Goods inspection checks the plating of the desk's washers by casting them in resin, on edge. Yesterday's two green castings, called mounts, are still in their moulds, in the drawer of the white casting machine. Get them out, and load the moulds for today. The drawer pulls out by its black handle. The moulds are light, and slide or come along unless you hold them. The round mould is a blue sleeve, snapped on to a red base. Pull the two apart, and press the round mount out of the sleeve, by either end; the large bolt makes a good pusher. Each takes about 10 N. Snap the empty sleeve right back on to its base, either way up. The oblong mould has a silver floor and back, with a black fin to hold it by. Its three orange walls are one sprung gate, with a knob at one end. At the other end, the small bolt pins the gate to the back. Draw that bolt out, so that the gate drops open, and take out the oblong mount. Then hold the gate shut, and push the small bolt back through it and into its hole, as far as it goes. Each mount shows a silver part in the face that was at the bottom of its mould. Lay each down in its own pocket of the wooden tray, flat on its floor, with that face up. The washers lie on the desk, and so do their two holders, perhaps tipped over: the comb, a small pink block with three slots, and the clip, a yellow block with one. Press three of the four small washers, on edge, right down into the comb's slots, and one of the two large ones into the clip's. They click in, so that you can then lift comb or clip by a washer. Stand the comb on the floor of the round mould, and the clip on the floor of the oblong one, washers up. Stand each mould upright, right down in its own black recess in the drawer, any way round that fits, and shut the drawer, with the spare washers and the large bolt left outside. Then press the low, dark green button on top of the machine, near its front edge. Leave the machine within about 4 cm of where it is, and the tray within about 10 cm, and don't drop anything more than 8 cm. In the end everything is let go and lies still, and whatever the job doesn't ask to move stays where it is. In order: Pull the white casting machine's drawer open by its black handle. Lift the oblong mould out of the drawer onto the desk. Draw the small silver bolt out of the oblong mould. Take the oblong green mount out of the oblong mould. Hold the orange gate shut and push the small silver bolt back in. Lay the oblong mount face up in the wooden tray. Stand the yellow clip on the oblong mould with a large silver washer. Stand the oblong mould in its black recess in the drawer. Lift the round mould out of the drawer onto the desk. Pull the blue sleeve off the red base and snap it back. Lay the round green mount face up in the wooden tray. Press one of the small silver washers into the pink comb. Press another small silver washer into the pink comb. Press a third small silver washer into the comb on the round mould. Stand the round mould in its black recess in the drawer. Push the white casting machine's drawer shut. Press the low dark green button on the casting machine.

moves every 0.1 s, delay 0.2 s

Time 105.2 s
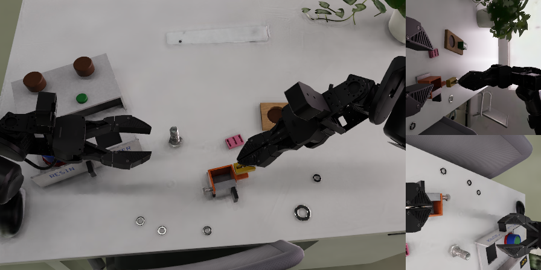C563 R519669323432571483476500597002e621598272 L472663331596526508508500400052e398617253

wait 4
R487503498
R475506496
R468506491
R471508491
R482509494
R493510495
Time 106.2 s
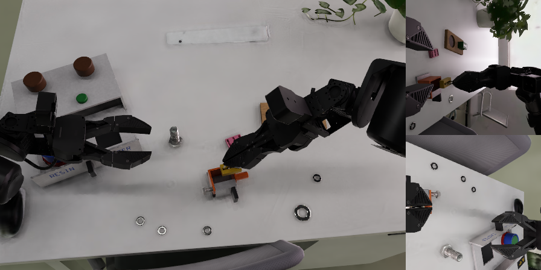C563 R510670323432571485477499597003e618599275 L472663331596526508508500400052e398617253

R499512499
R499513499
R499515499
R500516499
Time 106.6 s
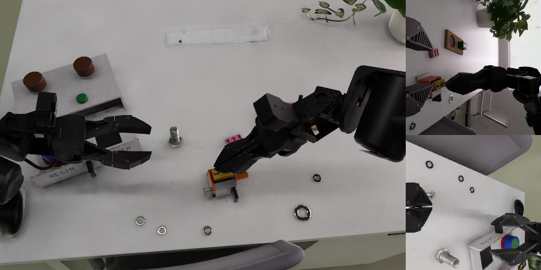C563 R507674321432571484476499597003e616601276 L472663331596526508508500400052e398617253

R500513499
R500511498
R499510499
R500510499
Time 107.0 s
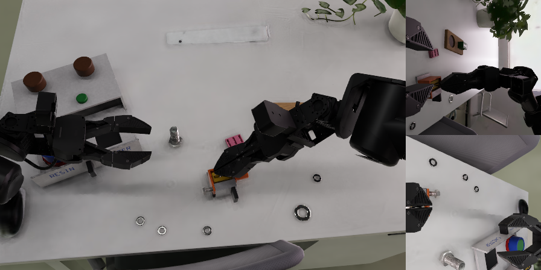C563 R507678321432571484476500597003e615603277 L472663331596526508508500400052e398617253

R499509499e498509498
R499506499e499508498
R499506498
R500507499
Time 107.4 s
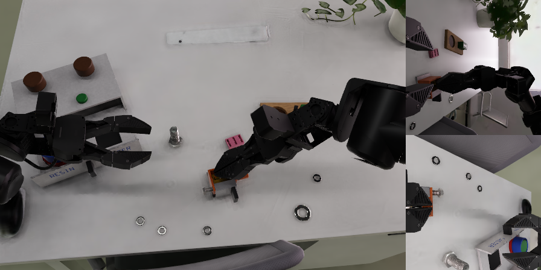C563 R507681321432571484476499597003e614605276 L472663331596526508508500400052e398617253

R500507499
R499504499
R499503499
R500503499
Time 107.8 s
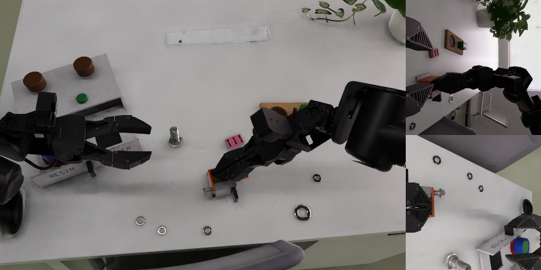C563 R507683321431571484476499597003e614606276 L472663331596526508508500400052e398617253

R500503499
R500503499
R500503499
R500503499
R501503499
R501503499
R501502499
R501502499
R501503499
R501503499
R501502499 L512506495499498508505
R501502499 L523511489498497516505
R501502499499500500514 L531507484498498518509
R501502499499500500507 L532507484498498518507
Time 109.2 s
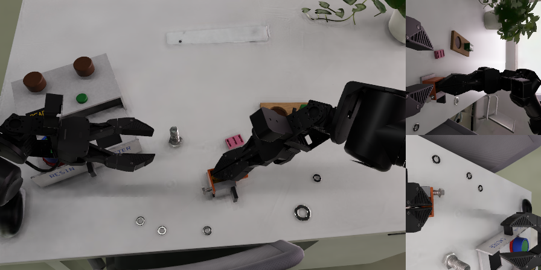C563 R507683322431571484476499597002e614607276 L475667330593534511512499401055e396615252

R501501499500501500505 L531508483498498518510
R501503499 L531508484498497518507
R502503498 L531508484498497518508
R502503498 L532508484498498518505
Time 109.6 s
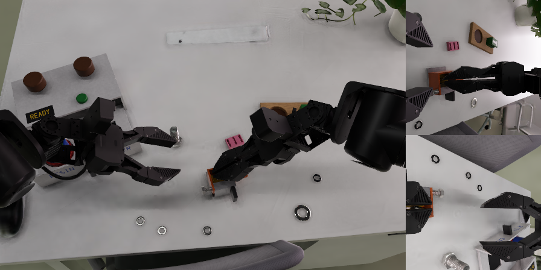C563 R507683322431570484477499597006e614607276 L486672325580559513518499402065e392606251

R502496498 L532508484498498518500
R502489498 L531508485498498518500
R501482499 L520503490499499510500
R499478501 L508497498
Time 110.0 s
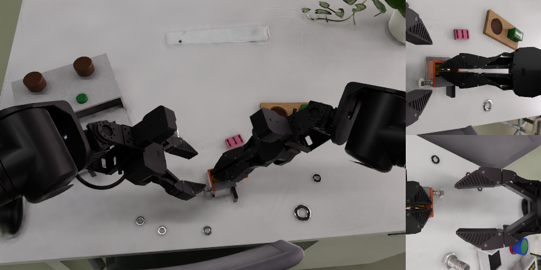C563 R507682321431571484477500597007e614606276 L498677319560579514524499403070e396602258

R507475502 L498500502
R514475502
R515477504
R508485502
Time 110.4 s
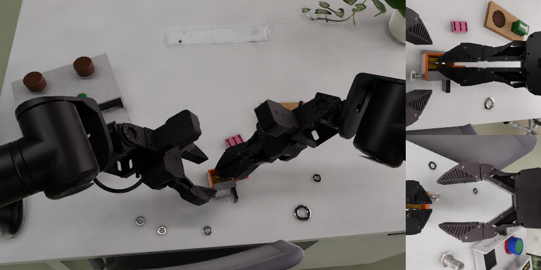C563 R509675321432571483477500597008e617603275 L502677318556582514524500403070e400601263

R506487502
R507487501
R507486502
R505488501
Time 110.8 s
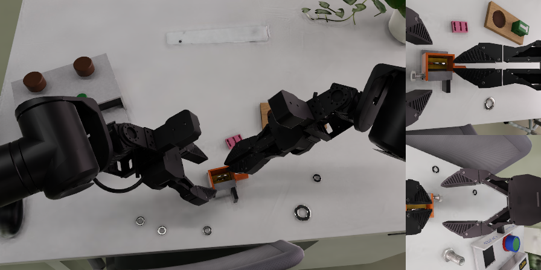C563 R513670321432571484477500597008e620600273 L502677318556582514524500403070e400601263

R504490501
R504491501
R504491501
R503491500
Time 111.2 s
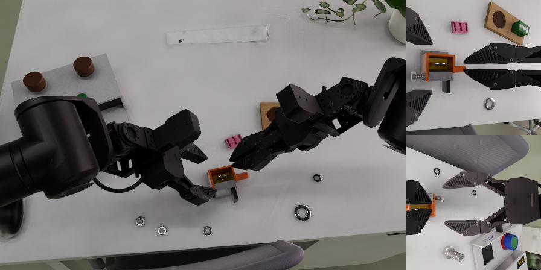C563 R516667322431571484477500597008e621599272 L502677318556582514524500403070e400601263

R503491500
R502493500
R501495501
R499496500
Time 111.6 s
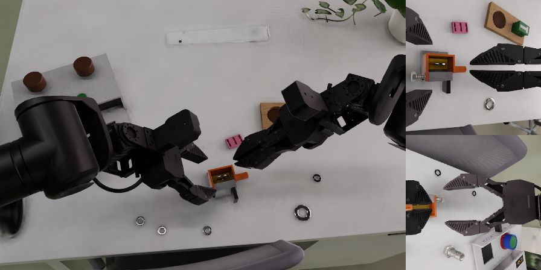C563 R517665322431571484477500597008e622598271 L501677318556582514524500403070e400601263

R499496501
R499496501
R499496500
R499496500
R499496500
R499496501
R499496501
R500498500
hold
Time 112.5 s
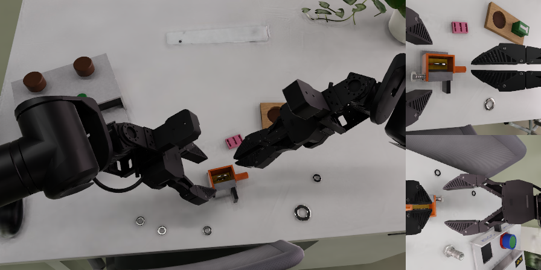C563 R517665322431571484477500597008e623597271 L501677318556582514524500403070e400601263

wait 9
L506508501
L511514502
L513516499
L510514500500501500500
L507509500
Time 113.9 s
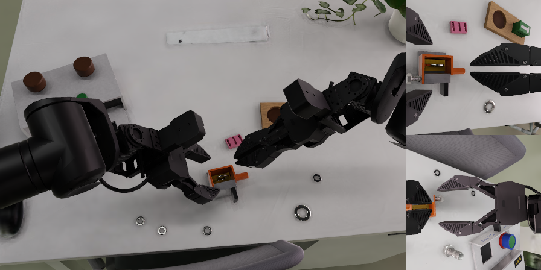C563 R517664322431571484477500597008e623597271 L504680319555582514524501403070e402602264

L506508499
L506507499
L506508498
L505507499
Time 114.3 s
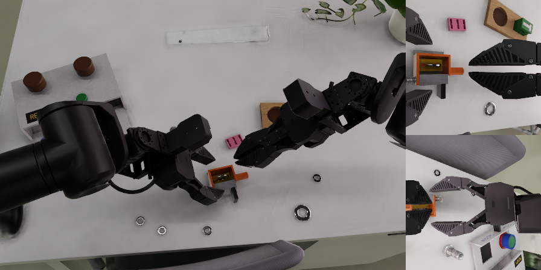C563 R517664322431571484477500597008e623597271 L506684320555582514524501403070e404604266

L505507499
L505505499
L504504499
L504504499
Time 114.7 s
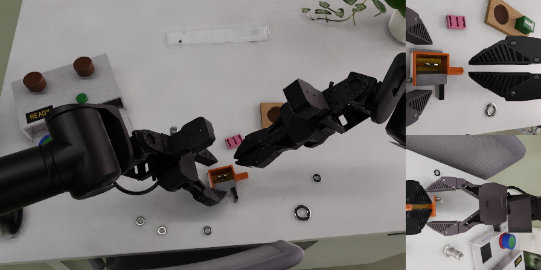C563 R517664322431571484477500597008e623597271 L507686320555582514524501403070e405606267

L503503499499501500460
L502502498499501500460
L502501499500501500460
L501501499500501500460
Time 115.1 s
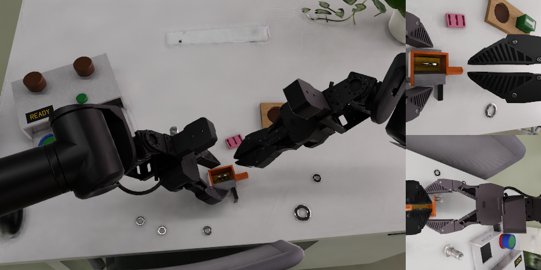C563 R517664322431571484477500597008e623597271 L508687320555582514524500403057e406606267

L501501499500500500460
L501501499500500500460
hold
hold
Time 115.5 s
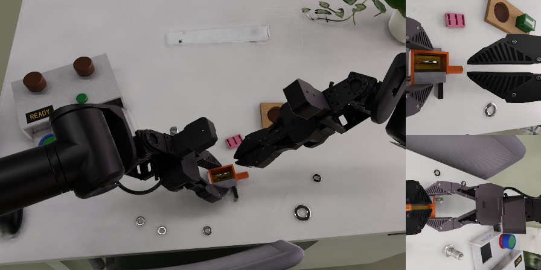C563 R517664322431571484477500597008e623597270 L508687320555582513524500403052e406606267

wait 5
R514498503499506504500 L500492499
R529497506499513508500 L499484500
R526502505499510505500 L499484502
R511507502499507504520 L492478507500499500490
R500508504500509506520 L484472507
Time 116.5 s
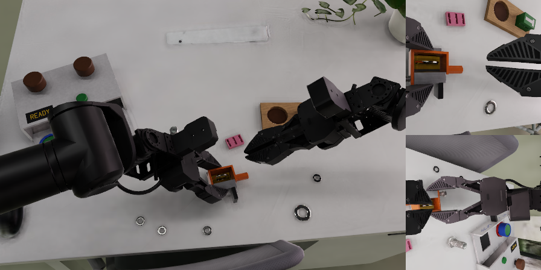C563 R523663324425566491487499599008e628597265 L508685319555583513523500403052e406605267

R503512503499511506515 L481464512500498500490
R502509499499506503506 L489475508
R502510500499506503518 L488477508500499500490
R500509504500509506517 L481474507498499500490
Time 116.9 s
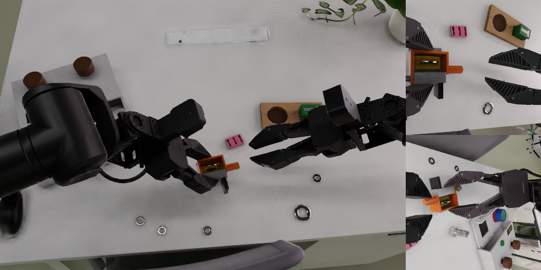C563 R525665326420560500499498600026e631598261 L502676322554583513525499403052e403600266

R502513502499511507512 L476468513499497500490
R502514502499511506521 L474474515
R502514502499511506518 L470480515500498501490
R502513502499510506513 L470484515499497501490
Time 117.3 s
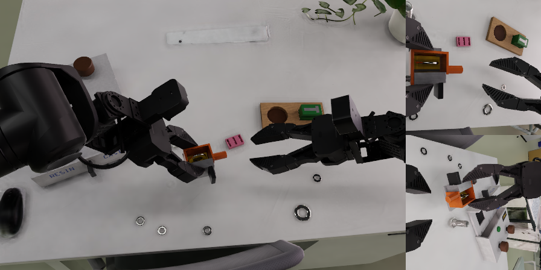C563 R525667328416553512513498599044e632600258 L494667324553584511527496404052e399595264

R502511498499505503505 L469489515499497501490
R502507498 L466494516499497501490
R501503500 L465496516
R501503500 L478495511
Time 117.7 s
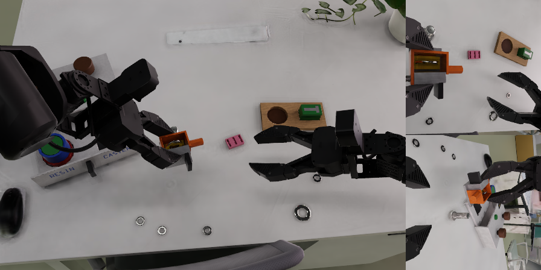C563 R525670329414547520523500597059e633602255 L481663329551585511530495405052e396591261

R501502500 L478496510499498500490
R501502500 L473496512498498500490
R501503500 L464496517499497501490
R501502500 L477496512
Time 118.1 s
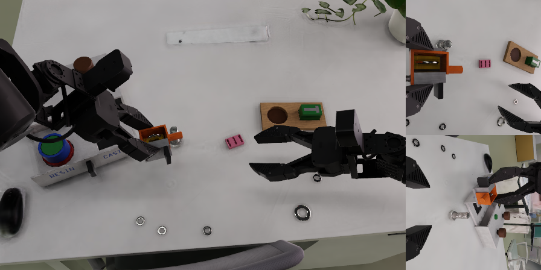C563 R525670329414547521523500597059e633602255 L471663332550586510531493405052e394590258

R501502500 L478497511500498500490
R501502500 L472497512499498500490
R501502500 L464497516499497500490
R501502500 L477497511
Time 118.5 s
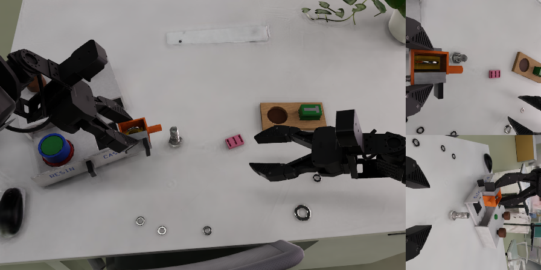C563 R525670329414547521523500597059e633602255 L460663337549587510533492406052e393590257

R501502500 L478502510499498500490
R501502500 L473506512
R501502500 L469509514499498501490
L480506508
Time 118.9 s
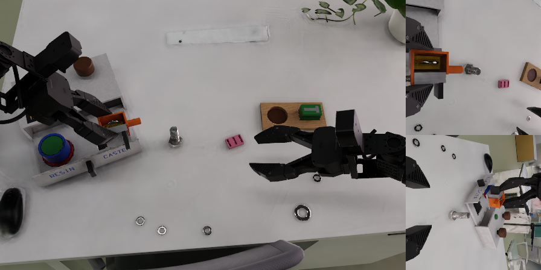C563 R525671329414547521523500597059e633603255 L449664341548587509535491407052e393590257

L487505507499498500490
L487507507
L486508506
L488506505
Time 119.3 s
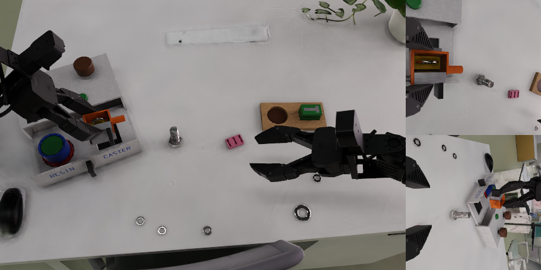C563 R525671329414547521523500597059e633603255 L440668344547588509538490408052e394591258

L492503504499499500490
L494502504
L495501503
L495501503
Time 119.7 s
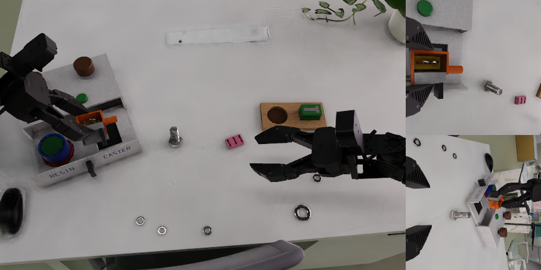C563 R525671329414547521523500597059e633603255 L435671346546588509539489408052e395593260

L495501503
L496501503
L496501502
L499499502
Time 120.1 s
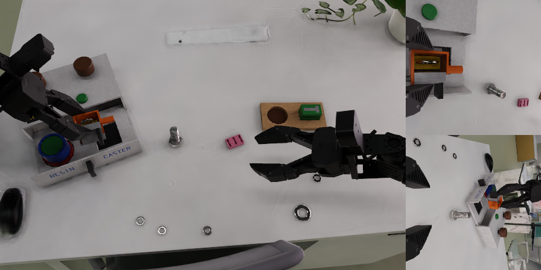C563 R525671329414547521523500597059e633603255 L433672346546588508539489409052e396594260

L500498501
L501497501
L501497501
L501497501
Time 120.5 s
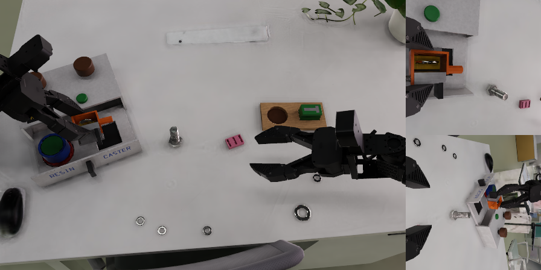C563 R525671329414547521523500597059e633603255 L432673347546588508539489409052e396594261

L501497501
L501497501
L501497501
L500497501
L500498501
L500498501
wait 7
L504504501
L507509501500499500490
L509512502
L509513501
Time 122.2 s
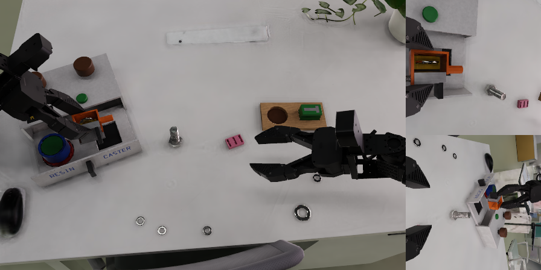C563 R525671329414547521523500597059e633603255 L433673347546588509539489409052e397594261

L509512501
L508512501
L508512502500499500490
L508512503
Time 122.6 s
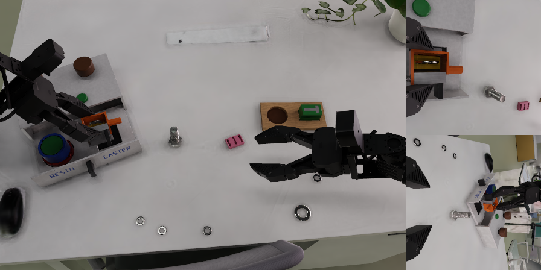C563 R525671329414547521523500597059e633603255 L437677348546588509540489409052e398596262

L504511501
L501509500
L500507500
L501506501
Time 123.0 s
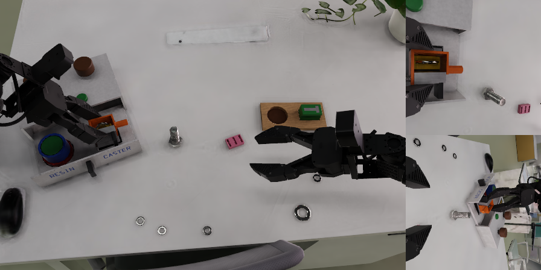C563 R525671329414547521523500597059e633603255 L439681349546588509540489409052e400598264

L501504502
L501503502
L501502502
L502502503
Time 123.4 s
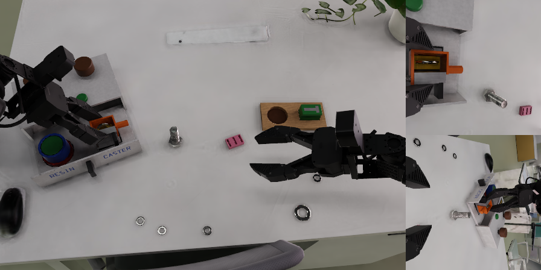C563 R525671329414547521523500597059e633603255 L439683349546588510540489409052e401599264

L502502503
L501502502
L500503500502500499490
L500504499505500498490
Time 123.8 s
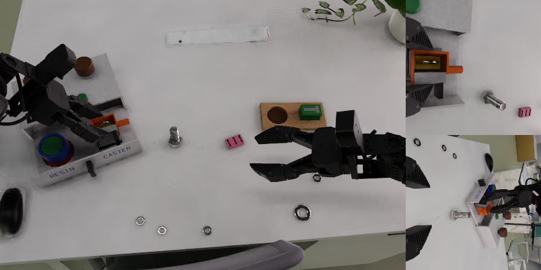C563 R525671329414547521523500597059e633603255 L440683351546588510540489409052e401599265

L501504497505500498490
L501504496505500498490
L501504496505500497490
L501505496505500497490
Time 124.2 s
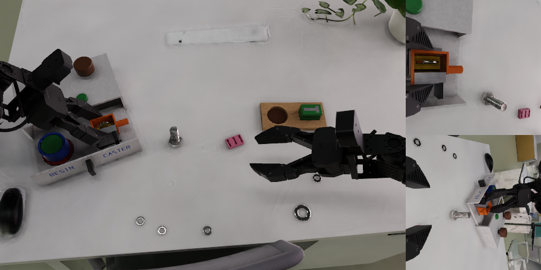C563 R525671329414547521523500597059e633603255 L439684351548586515541494409052e399600262

L501506496505501497490
L501506495505501497490
L501506496
L502506496
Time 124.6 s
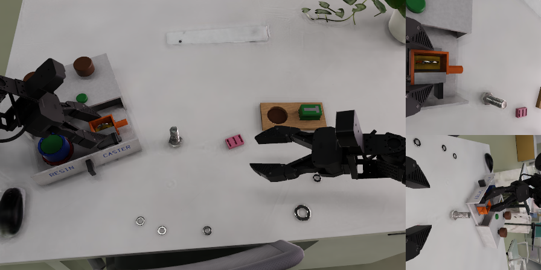C563 R525671329414547521523500597059e633603255 L439684350552583522540499408052e395601258

L502503498
L501503498
L501503498
L501503498
L501503498
L501503498
L501503498
L501503498
L501503498
L501503498
L501503498
L501502498
L501501498
L501501498499500501515
L501501499499500501515
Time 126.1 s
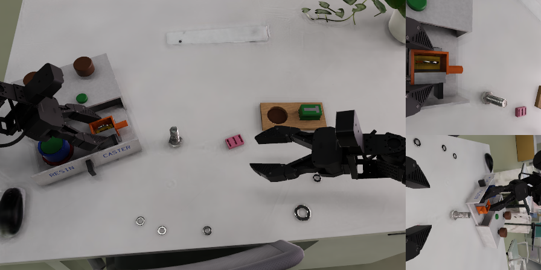C563 R525671329414547521523500597059e633603255 L439685349553582524540501408052e394602256

L500500500500500500513
L498500501500500500506
L498500501
L498500501
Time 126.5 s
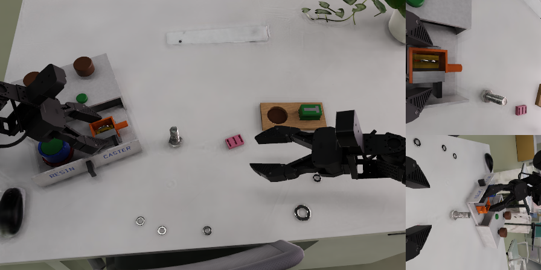C563 R525671329414547521523500597059e633603255 L440685349553582523540500408065e394602256

L498499501
L498499501
L493492499
L488485497
L485481497
L486481497
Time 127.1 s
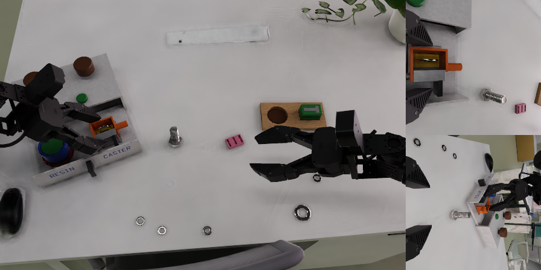C563 R525671329414547521523500597059e633603255 L439684348553582522539499408066e394601256

L489487498501492500500
L491494499501484500500
L494497496500482500500
L495497496500483500500
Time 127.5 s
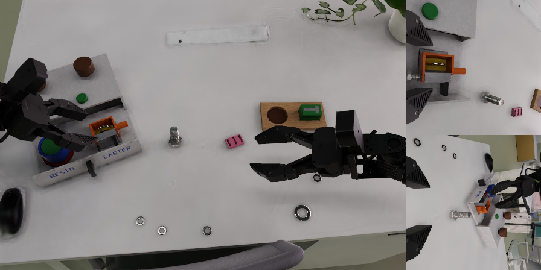C563 R525671329414547521523500597059e633603255 L434678347551582527547500412066e389598251

L494497496501483500500
L494498496501483500500
L493499495500483500505
L492499496500483500505
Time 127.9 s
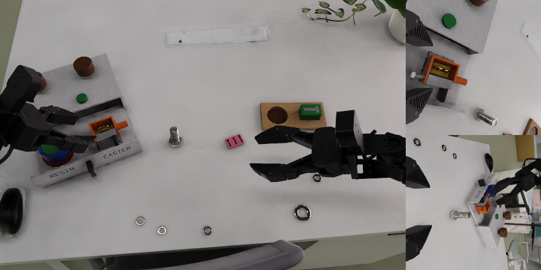C563 R525671329414547521523500597059e633603255 L432677346542581541569501427066e385597243

L491499495501482500506
L491499494501482500500
L490499493500483500500
L490499494501483500500
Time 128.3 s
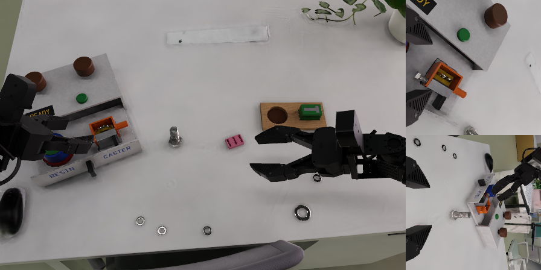C563 R525671329414547521523500597059e633603255 L429677344530581551586501448071e382596237

L489500494501483500500
L489500493501483500500
L488499493501483500506
L488500492501483500506
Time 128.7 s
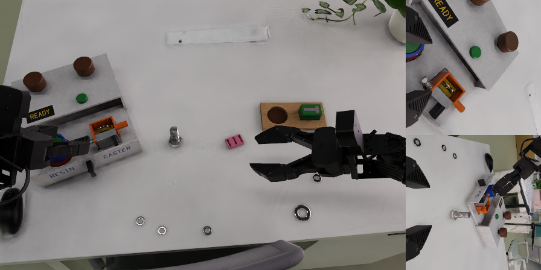C563 R525671329414547521523500597059e633603255 L424677342516580558596502472072e380596232

L488501493501483500507
L489501492501483500500
L489505492501487500500
L490508492501493499500
